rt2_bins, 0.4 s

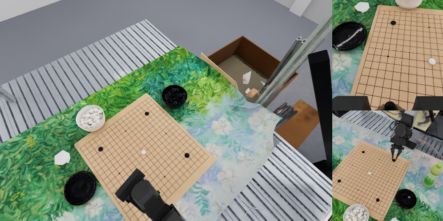R 251 34 82, 69 16 -71, 23 -97 0, 18. Camera 150 -2 805, 39 -30 -87, -61 -79 0

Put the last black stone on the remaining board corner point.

0 121 138 108 127 130 131 201
